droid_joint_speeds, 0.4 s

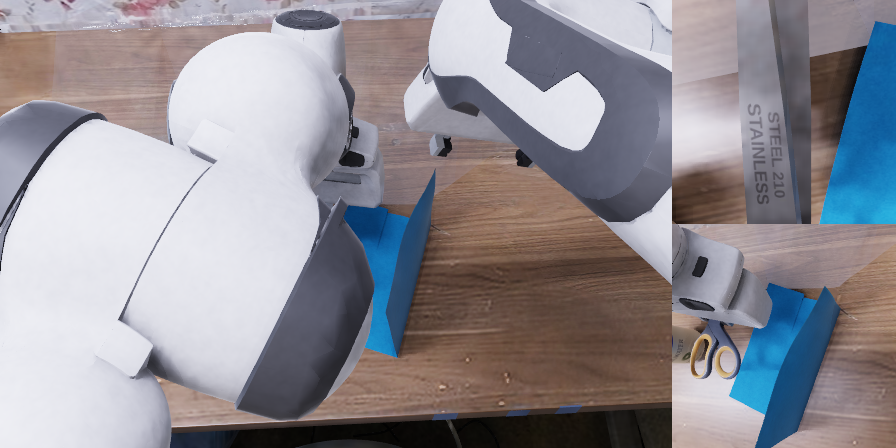R joints -21 -27 25 -147 33 125 32, 417 -168 337, 11 27 -96, -2 -96 -27, 78. L joints -48 38 26 -107 -23 126 49, 532 6 82, -22 6 -97, -23 -97 0, 23. Camera 9 17 863, 54 -5 -84, -10 -100 0

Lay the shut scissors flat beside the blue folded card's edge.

[-0.09, -0.05, 0.08, 0.04, -0.32, -0.13, 0.14, 0.00, 0.06, 0.14, -0.08, 0.04, -0.05, 0.11, 0.03, 1.00]
